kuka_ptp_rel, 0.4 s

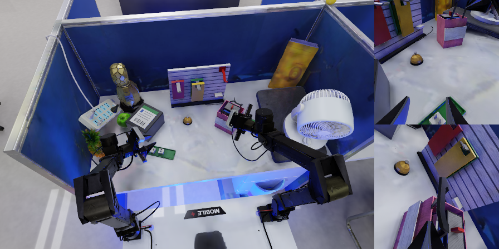R joints 9 82 42 15 -24 -56, 399 -168 177, 75 53 -39, 63 -42 65, 0. L joints 10 87 36 12 67 38, 338 201 141, 46 -85 -25, -88 -47 0, 40. Camera -131 96 939, 56 -7 -83, -12 -99 0

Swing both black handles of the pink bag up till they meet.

R: PTP_REL {A1 -7.36, A2 8.19, A3 8.64, A4 -2.15, A5 -6.45, A6 -3.72}
L: GRIP(40.1)
